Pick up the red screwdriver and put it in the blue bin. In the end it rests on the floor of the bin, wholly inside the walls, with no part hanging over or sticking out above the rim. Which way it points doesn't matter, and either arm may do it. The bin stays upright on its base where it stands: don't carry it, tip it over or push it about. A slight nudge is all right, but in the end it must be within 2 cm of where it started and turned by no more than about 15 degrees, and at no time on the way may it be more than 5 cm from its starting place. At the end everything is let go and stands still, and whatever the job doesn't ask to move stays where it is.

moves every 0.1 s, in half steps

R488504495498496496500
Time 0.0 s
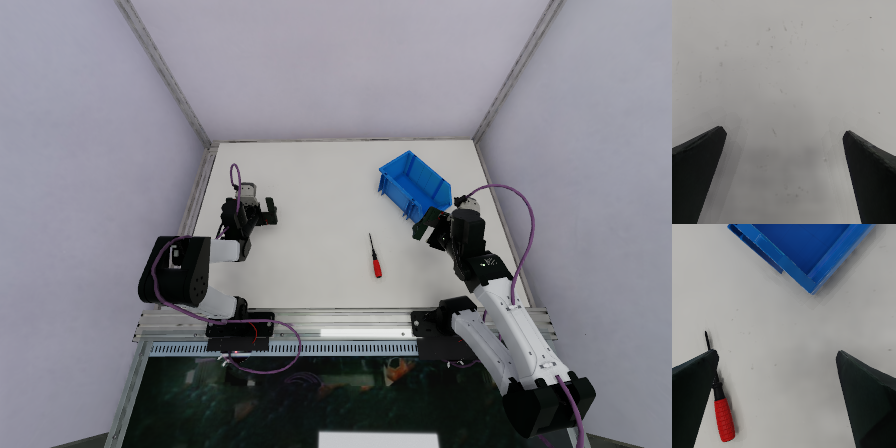C561 R567681341493556583592536483087 L432701375508535593600494494087

R475508487494494494500
R444522473485486485500
R428530464481482479500
R413536455476480471500
R411534455476484469500
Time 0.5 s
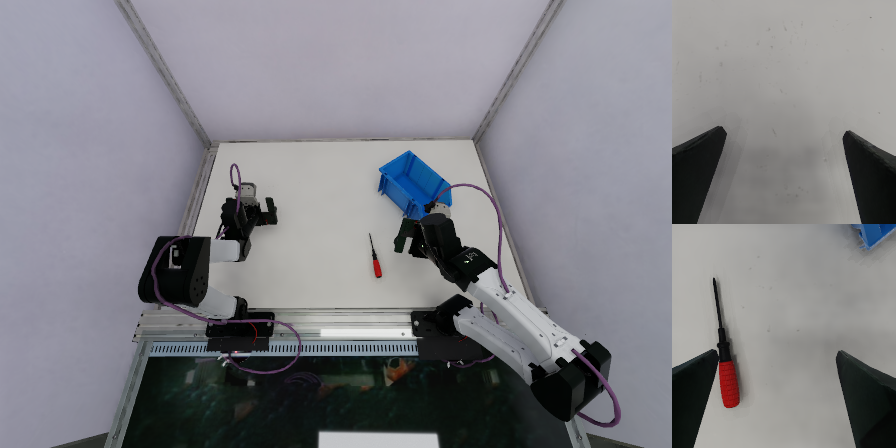C561 R551689333483568572597525499087 L432701375508535593600494494087

R413534459478486467500
R418536461480488467500
R434532470486492471500
R442526475491494477500
R461512488495500484500
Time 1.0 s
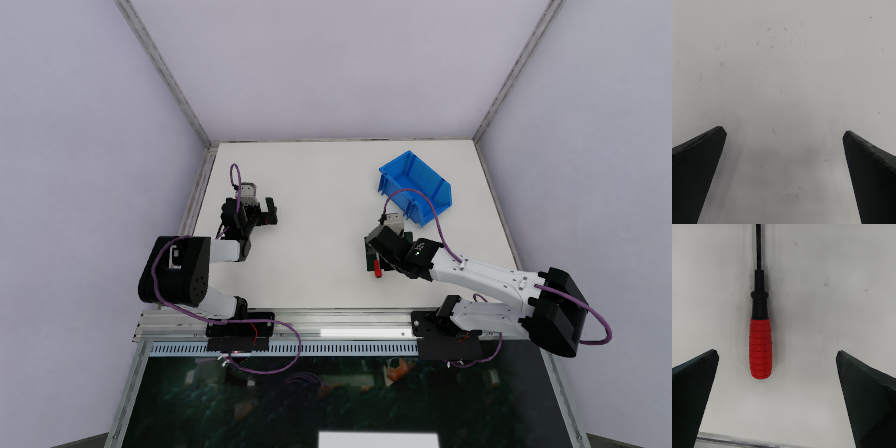C561 R534699323488582556599506513087 L432701375508535593600494494087

R474506496499502488500
R490496503502506494500
R500490506506506496500
R505486510506506498500
R505486510508506498500
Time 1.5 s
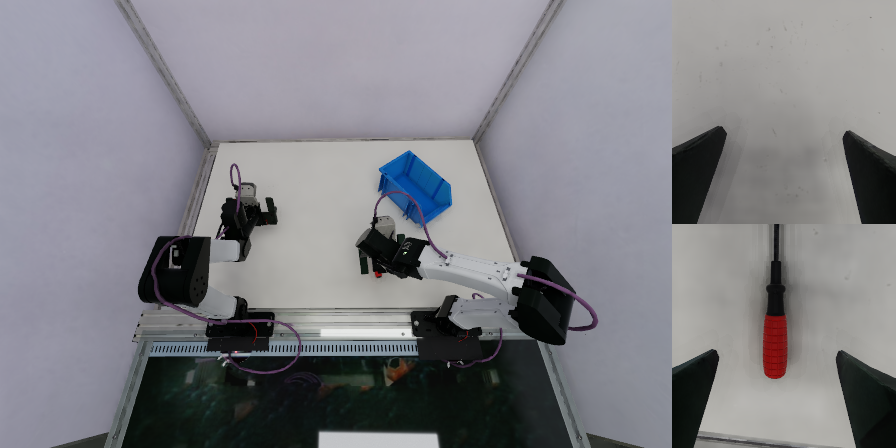C561 R531701322490584553599503514087 L432701375508535593600494494087

R505486510508506498500
R505486510508506498500
R504486508506504498500
R502490506
R502494502
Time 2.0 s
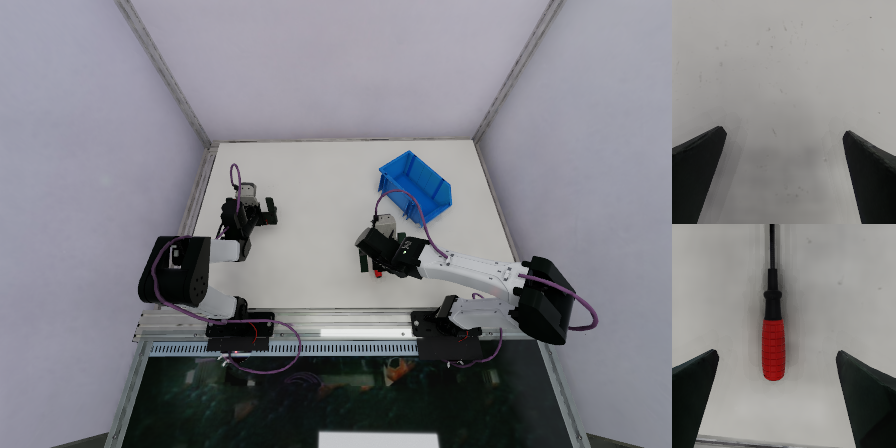C561 R531699323492582556599502512087 L432701375508535593600494494087

R502498500
hold
hold
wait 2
R498508500500500502489
R496516498500500502489
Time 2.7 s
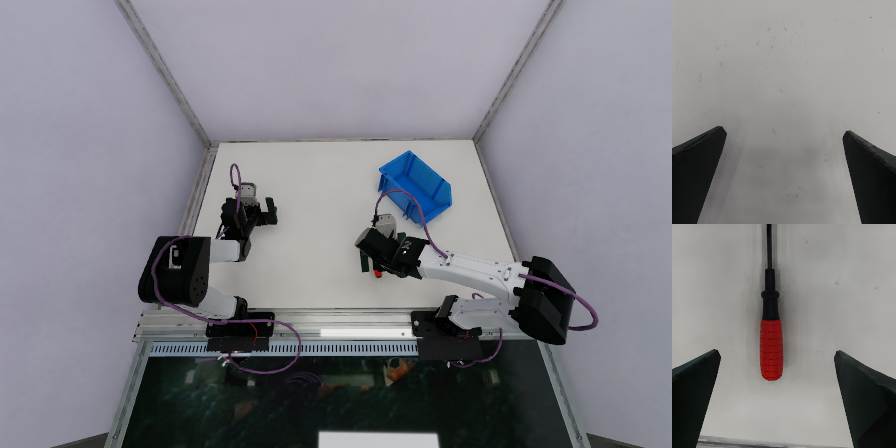C561 R532699323493582556599501512080 L432701375508535593600494494087

R492534496500498502480
R488552495500498502487
R492562494500498500480
R496560496498500500488
R496544500500502502480
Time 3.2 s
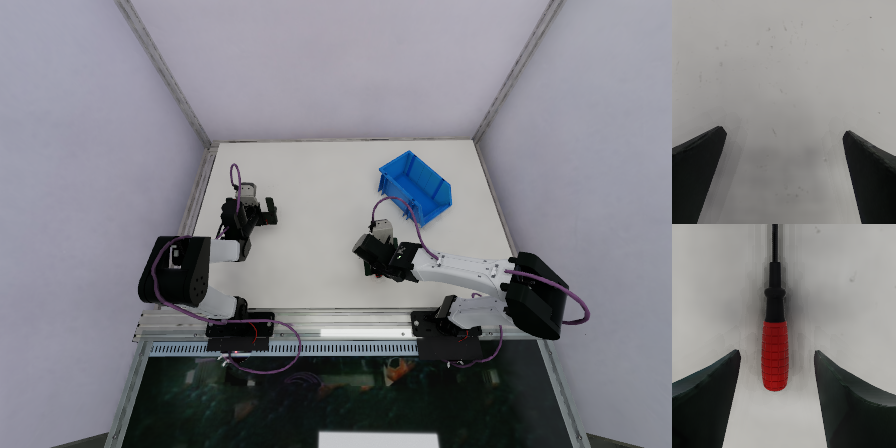C561 R530706322492583556599501513052 L432701375508535593600494494087

R496536502502502504487
R498528502502502502491
R502524500
R502518500
R504518500
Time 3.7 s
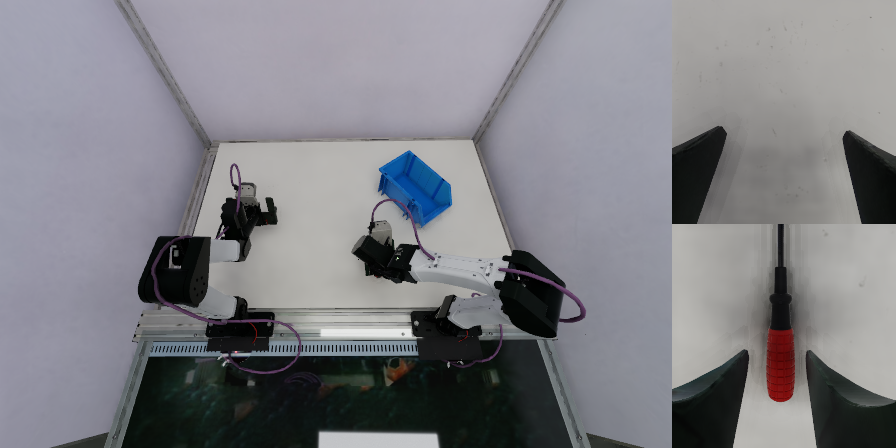C561 R529708323491582557599502512041 L432701375508535593600494494087

R506518498
R506518498
R506516498
R504510498
hold
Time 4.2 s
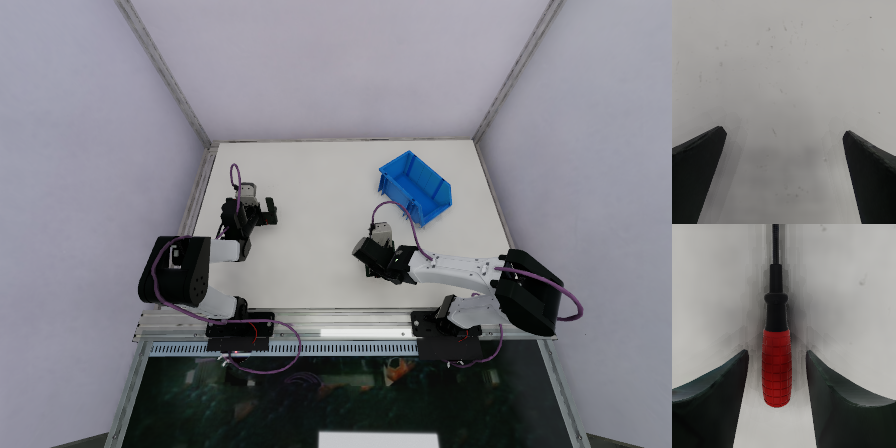C561 R530710322492582556599501512041 L432701375508535593600494494087

hold
hold
hold
R500500500500498500460
R500498500500498500460
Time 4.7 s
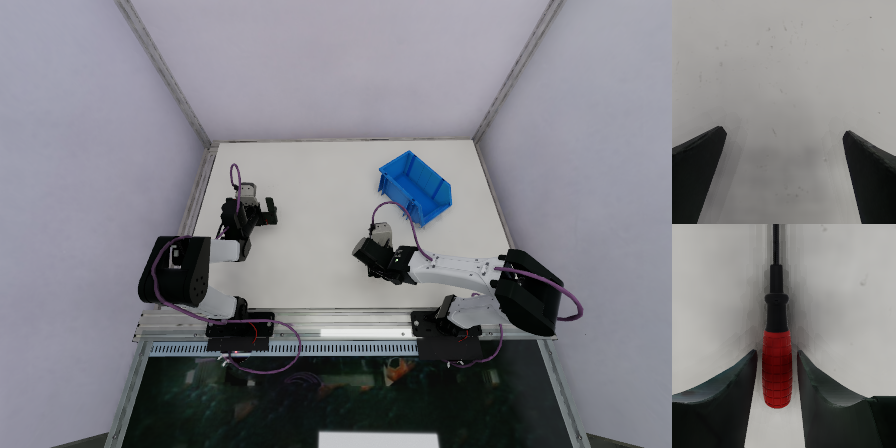C561 R530710322492582557599502512025 L432701375508535593600494494087

R500498500500500500471
R500498500498498500479
R500498500498498500479
R500498500498498500479
R502478502
R504456504
R509410514498492500490
R511368525500488502490
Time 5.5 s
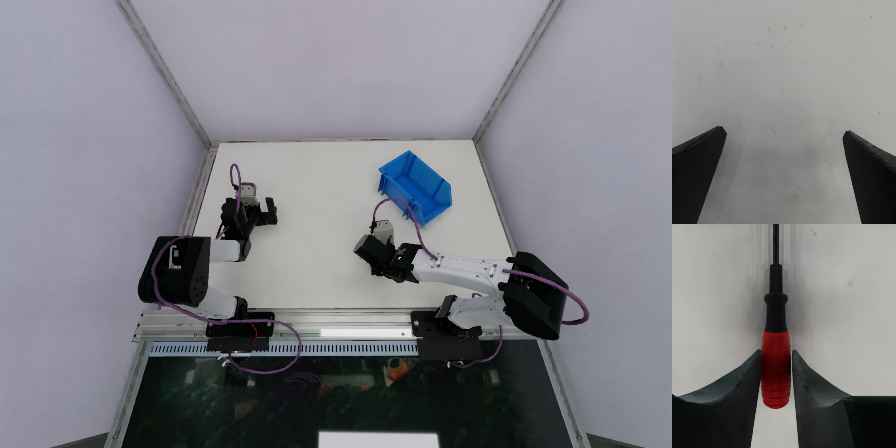C561 R531704324492582557599501512021 L432701375508535593600494494087

R523344545498480502490
R539344550496472498490
R562372565492464492490
R572394574489456491490
R579422588489450491490
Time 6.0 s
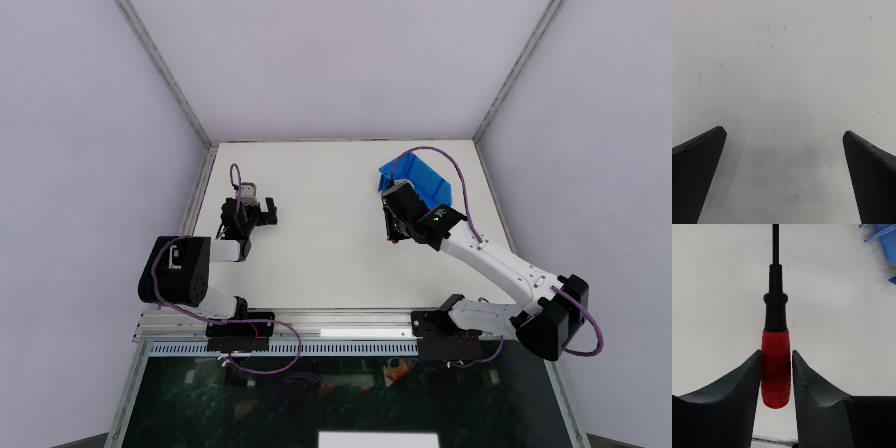C561 R541676341486580559598503519021 L432701375508535593600494494087

R574440600490444495490
R568468610492440496490
R563482617494438500490
R561492621498438504490
R557492627500440506490
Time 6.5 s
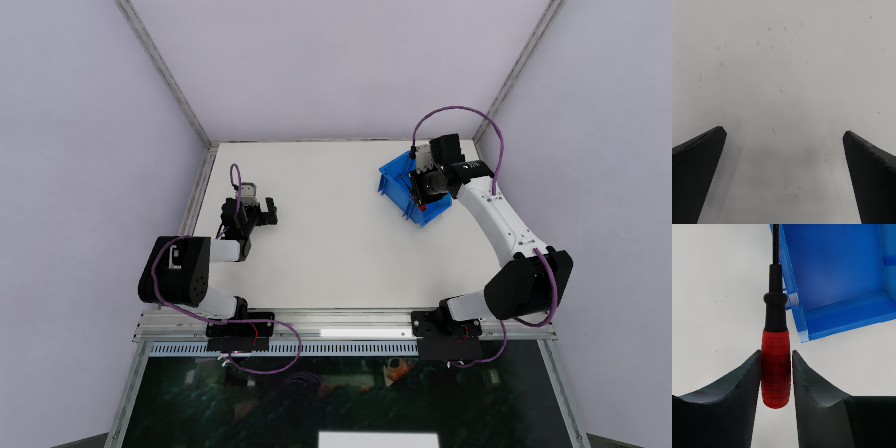C561 R561673364479584550593501537021 L432701375508535593600494494087

R549494619502448508490
R542498608504454508490
R526498577505462510490
R515494557505470510490
R500488532505476510490
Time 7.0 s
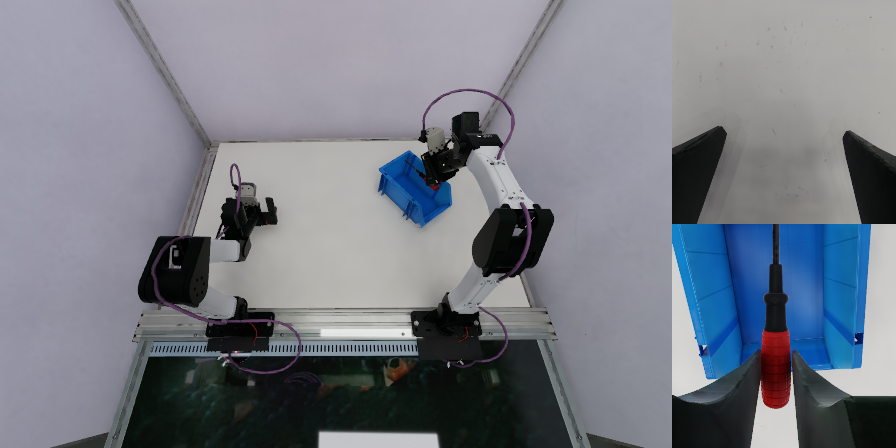C561 R573676383471585545585501553021 L432701375508535593600494494087

R487484517505482510490
R482484505503486512490
R482484503503490512490
R484484505503492512490
R486484505503492510490
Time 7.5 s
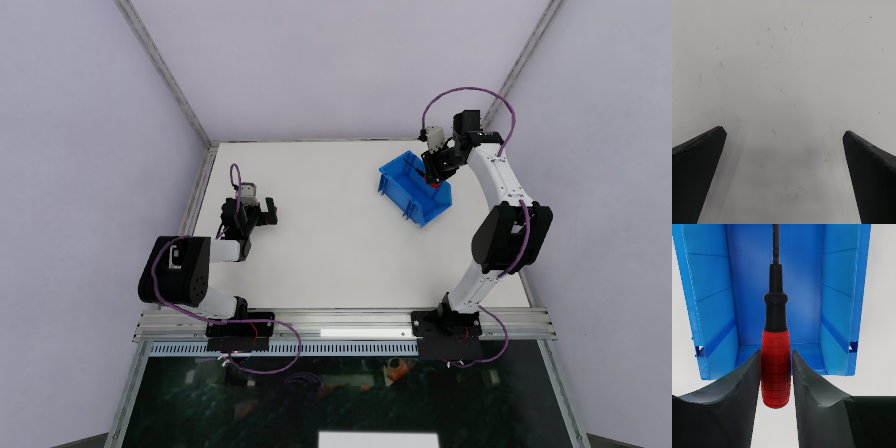C561 R572675384468584544583502556021 L432701375508535593600494494087

R486486505503494510490
R490494503500496508490
R494500500
hold
hold
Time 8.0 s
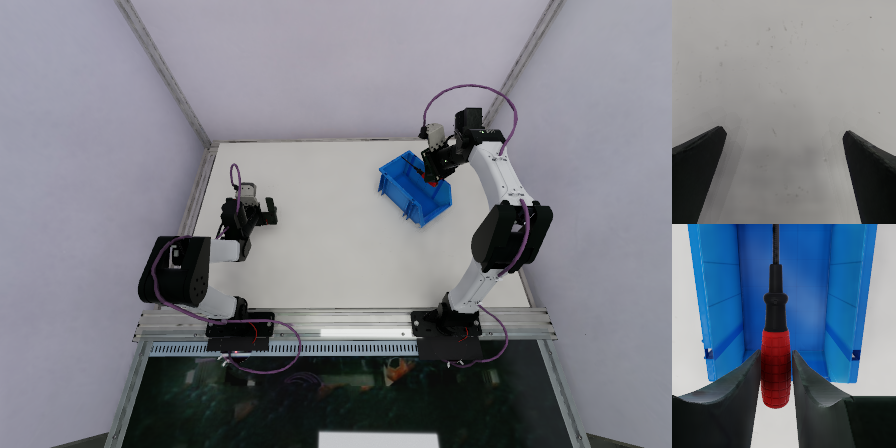C561 R571674384464582544581505558021 L432701375508535593600494494087

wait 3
R502512500
R504526500
R506562502502500498490
R510594501
R508618502
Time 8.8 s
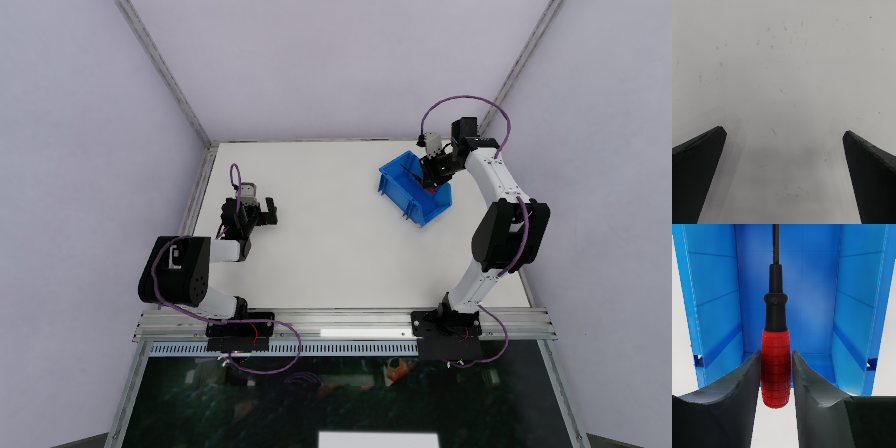C561 R571683382464584541581507558021 L432701375508535593600494494087

R507620510508498498490
R505612520512498497490
R503604524514498497490
R503582524512500499490
R503560520512500499490
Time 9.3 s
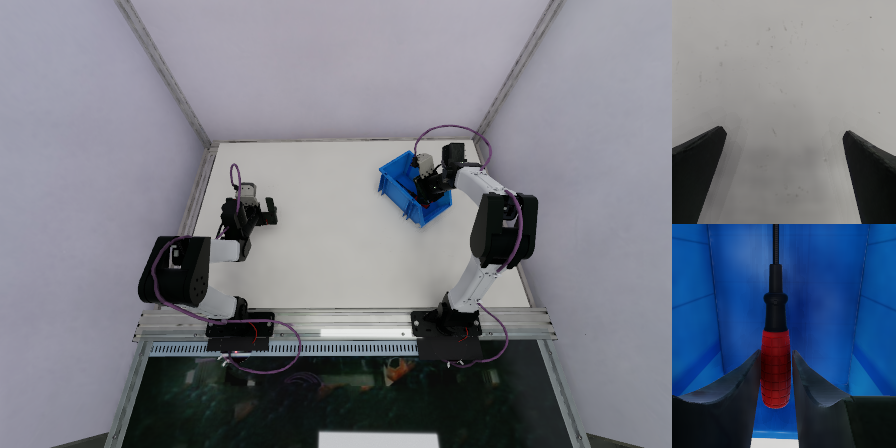C561 R572703382464584540581507559021 L432701375508535593600494494087

R503540518512500499490
R501532514510500499490
R500528506
R500524502
R500520498
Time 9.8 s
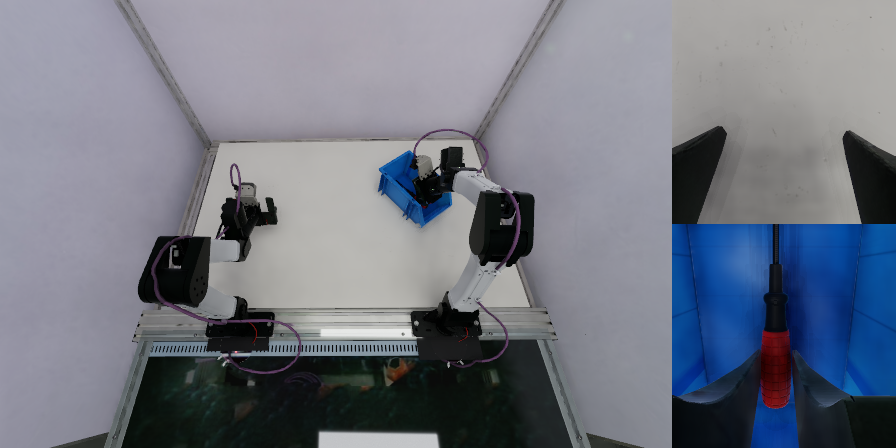C561 R572706385464582544581504559021 L432701375508535593600494494087

R500516496
R500516494
R500516492
R500514492
R500508498
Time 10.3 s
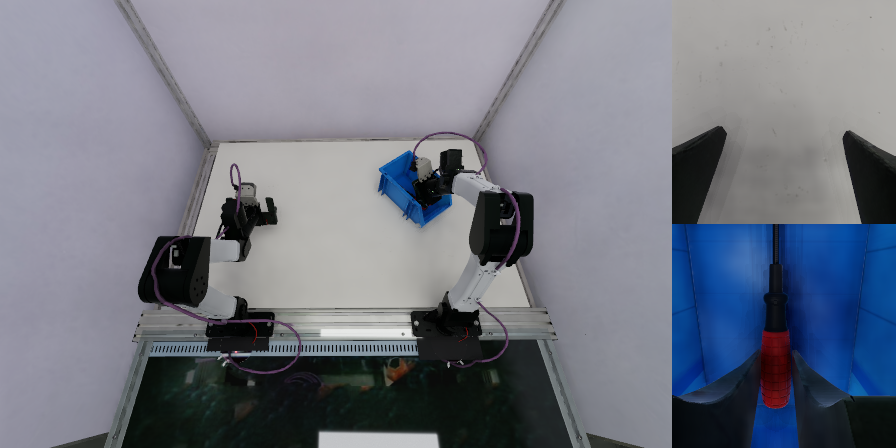C561 R572708384464582544581504559021 L432701375508535593600494494087

hold
hold
hold
hold
hold
R500502498498500500519
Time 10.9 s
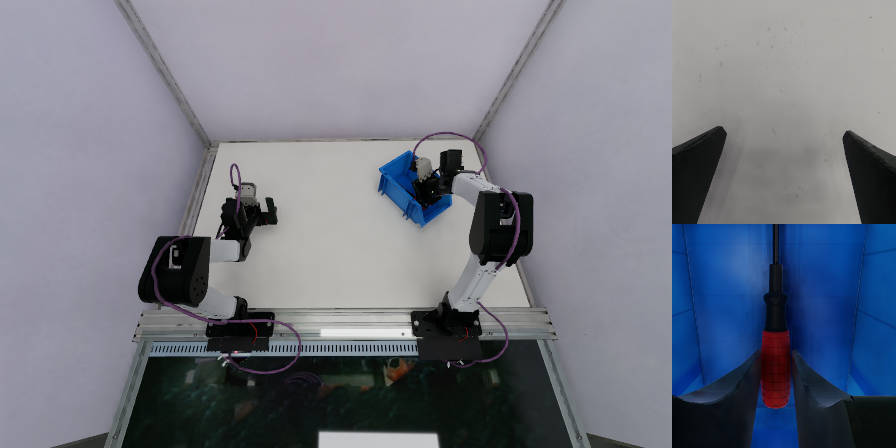C561 R572708384464582545581504559021 L432701375508535593600494494087

R500500498498500500519
R500500498500500500518
hold
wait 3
R500484498
R500468498
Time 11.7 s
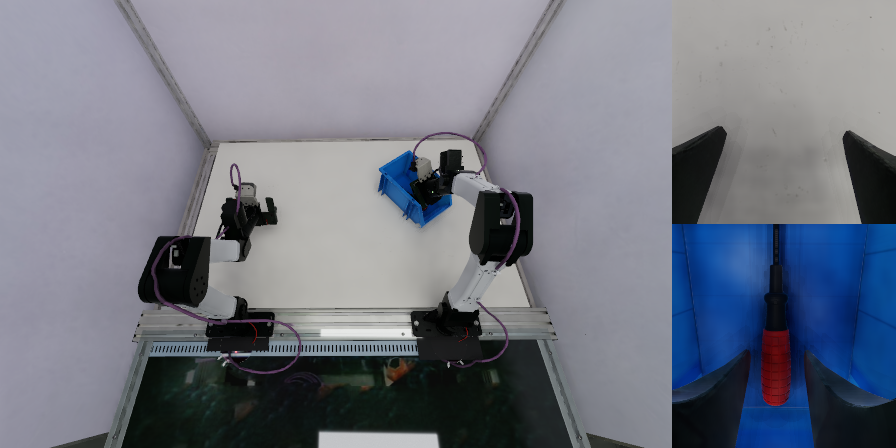C561 R572708384464582544581504559039 L432701375508535593600494494087

R500430498
R500392500
R500350506
R500326504
R500338492
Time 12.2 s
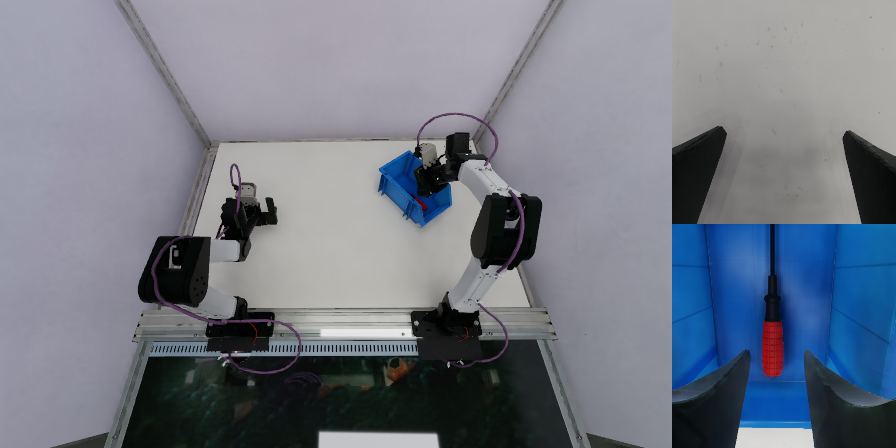C561 R572691387464581546581503559039 L432701375508535593600494494087

R499364480
R498406472492500500500
R498430470490500501500
R499454474492500500500
R499468480
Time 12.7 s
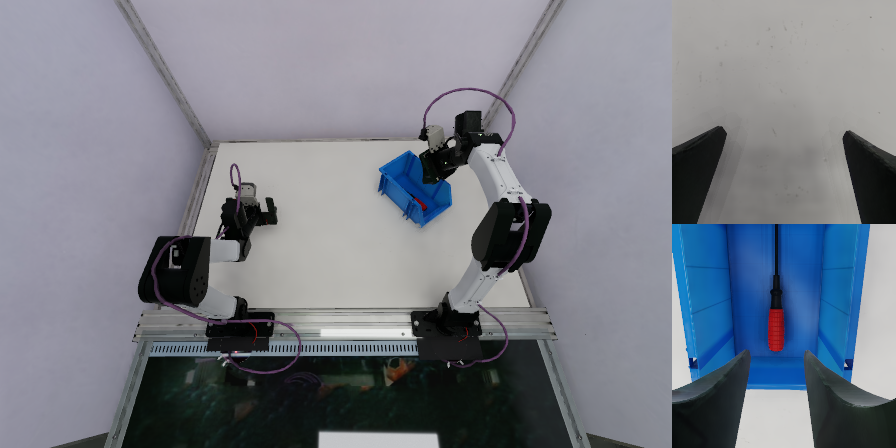C561 R572677386464582545581504559039 L432701375508535593600494494087

R499480484
R499480490
R500478494
R500478496
R500478498
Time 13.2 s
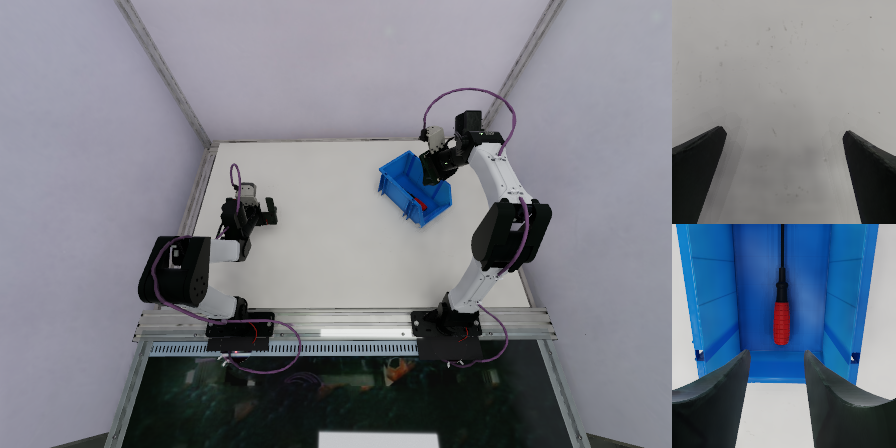C561 R572676385464583543581505559039 L432701375508535593600494494087

R500482498
R500486498
R500490498
R500490500
R500492500
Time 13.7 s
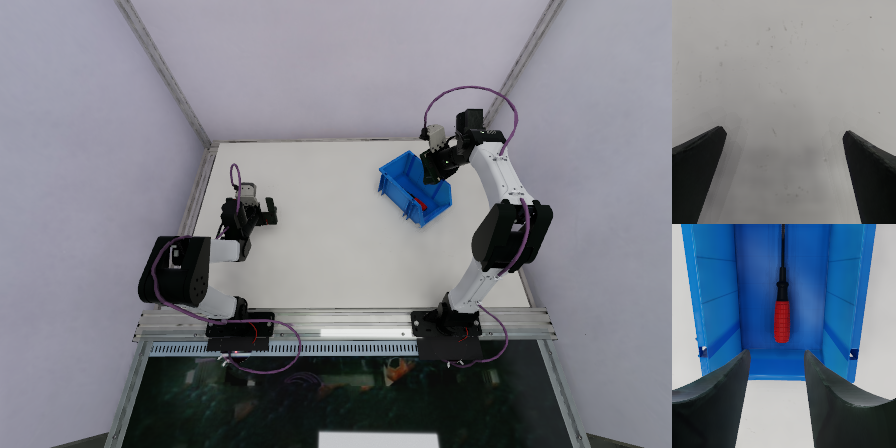C561 R572675384464582543581505559039 L432701375508535593600494494087

R500494502
hold
hold
hold
hold
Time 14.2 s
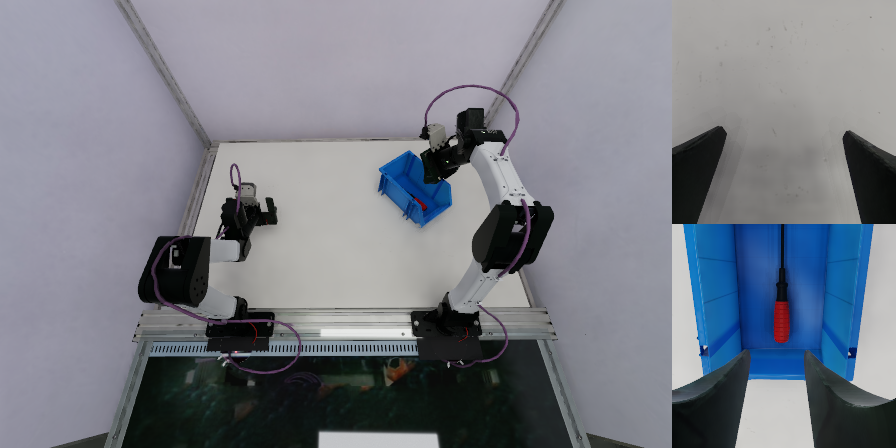C561 R572674384464582544581504559039 L432701375508535593600494494087

hold
hold
hold
hold
hold
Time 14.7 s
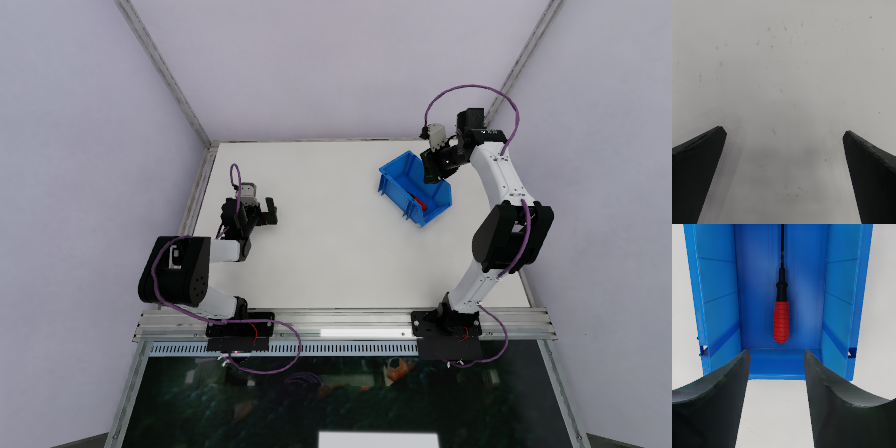C561 R572674384464582544581504559039 L432701375508535593600494494087

hold
hold
hold
hold
hold
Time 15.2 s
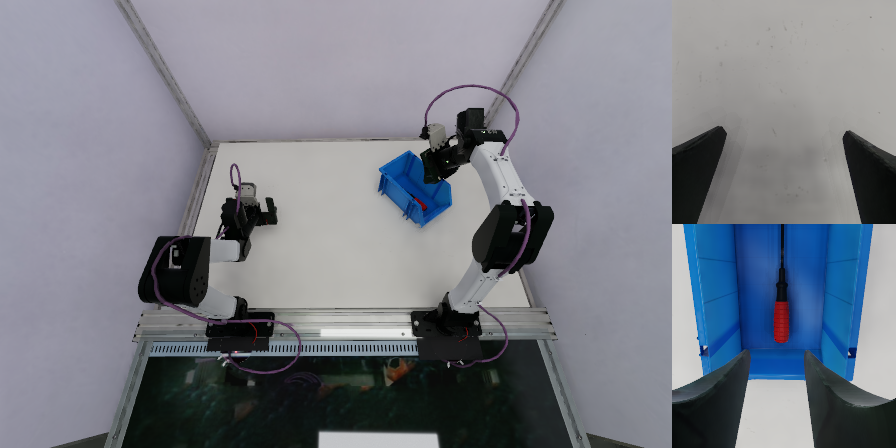C561 R572674384464582544581504559039 L432701375508535593600494494087

done
